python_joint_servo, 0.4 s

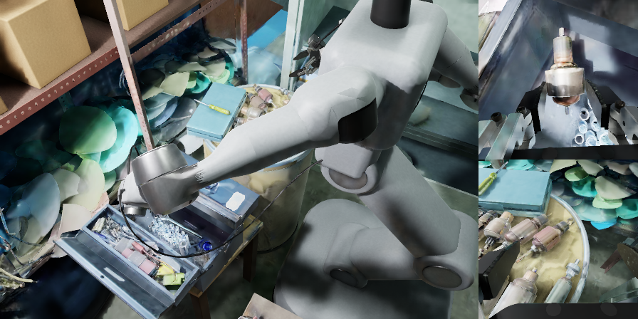R joints -114 77 72 135 18 -30 -40, 307 -325 317, 78 22 -58, 28 -96 2, 100. L joints -9 -44 95 -67 -57 2 18, 529 269 47, 31 -34 -89, -89 -44 -14, 40. Camera -82 755 1109, 32 -58 -75, -87 -49 0
right.servo_j([-1.992, 1.343, 1.265, 2.354, 0.319, -0.529, -0.704])
right.gripper.move(0.100)
left.servo_j([-0.158, -0.766, 1.651, -1.176, -0.989, 0.028, 0.317])
left.gripper.move(0.040)

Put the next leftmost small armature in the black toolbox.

left.servo_j([-0.124, -0.797, 1.646, -1.128, -0.997, 0.007, 0.313])
left.gripper.move(0.000)
